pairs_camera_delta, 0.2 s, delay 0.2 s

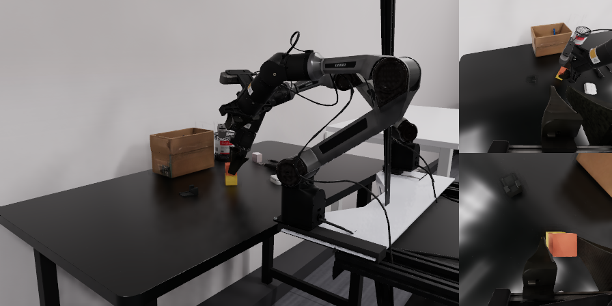R 7 47 1260, -38 91 19, -8 -23 97, 51. L 11 -76 1058, -43 50 76, 83 -13 55, 24. Camera 392, 1 -97 -24

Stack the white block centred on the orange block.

R: position x=+3 y=-22 z=-3 grip=+2 | L: position x=+0 y=+0 z=+0 grip=+1
